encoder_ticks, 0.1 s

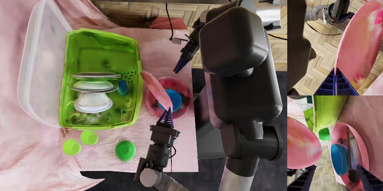R joints 52 -25 -8 -118 -119 58 -113, 139 -180 99, 67 67 -34, -24 -23 -94, 79. L joints -19 55 -34 -99 148 76 -11, 204 47 243, -32 -95 1, 84 -29 -46, 4. Camera 320 284 1261, -1 -28 -96, -100 5 0
2641,1760,1958,705,689,2710,764,79,1837,2673,1665,924,3731,2909,1921,4

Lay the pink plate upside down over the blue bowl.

2641,1760,1958,705,689,2710,763,80,1848,2674,1659,944,3762,2922,1856,0
